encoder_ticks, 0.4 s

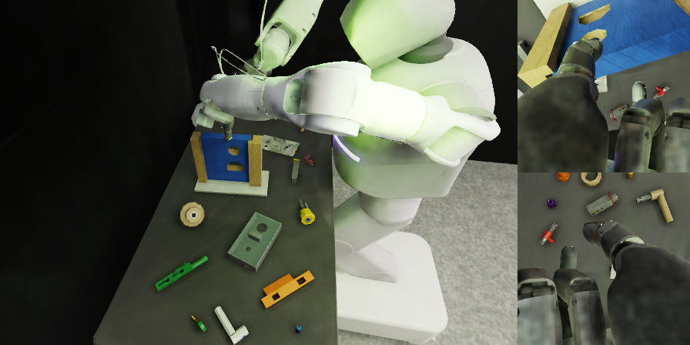R joints 151 -18 -64 111 -91 44 2, 430 -260 281, 7 -87 -49, -85 -31 43, 20, tips -48 -77 197, -46 -103 196, -29 -73 101, -9 -76 96, 11 -84 87. L joints 123 -15 -44 73 -94 -5 32, 516 -17 240, 20 0 -98, 35 -94 7, 56, tips -51 64 198, -50 130 198, -23 80 98, -2 81 92, 15 86 84. Camera 364 727 826, 4 -70 -72, -100 -5 0
3769,1849,1321,3305,1014,2548,2072,20,-48,-77,197,-46,-103,196,-29,-73,101,-9,-76,96,11,-84,87,3447,1874,1551,2874,973,1994,2412,56,-51,64,198,-50,130,198,-23,80,98,-2,81,92,15,86,84

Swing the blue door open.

3769,1849,1321,3305,1014,2548,2072,20,-48,-77,197,-46,-104,196,-29,-73,101,-9,-77,96,11,-84,87,3441,1885,1550,2861,983,1987,2415,58,-51,65,198,-50,130,198,-23,80,98,-2,81,92,15,86,84
